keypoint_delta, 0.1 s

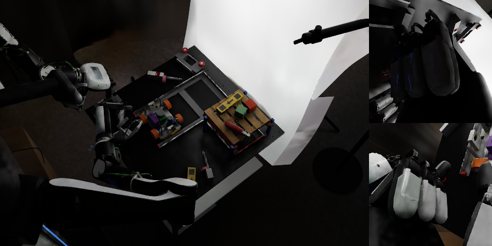R -168 1056 650, 50 68 53, 57 21 -80, 39, tips 36 103 71, 38 39 77, 23 74 6, 39 72 -7, 54 70 -20. L -310 1079 720, 12 88 -45, 80 18 57, 89, tips 30 -131 77, 32 -16 81, 19 -74 13, 34 -73 -1, 48 -73 -14. Camera 1142, 0 86 51, 100 0 0

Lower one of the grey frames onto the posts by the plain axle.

R500500500496499506504502494t500499500i500500500 L497502520533483495521498488t500500500i500500500r500500500
